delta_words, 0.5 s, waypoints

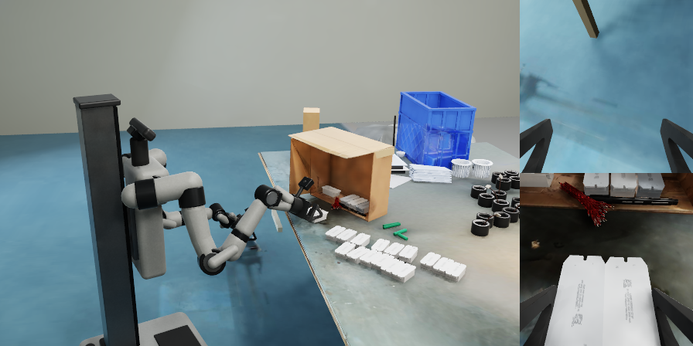R 196 796 1766, 70 47 53, 61 0 -79, 77. L -46 1105 2206, 60 66 46, 45 20 -87, 89. Base. Camera 830, 0 34 94, 100 0 0

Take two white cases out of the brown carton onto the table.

R left 5 down 7 near 8 tipaway 1 tipright 1 close 19 L up 1 tipaway 0 close 1 B499500499
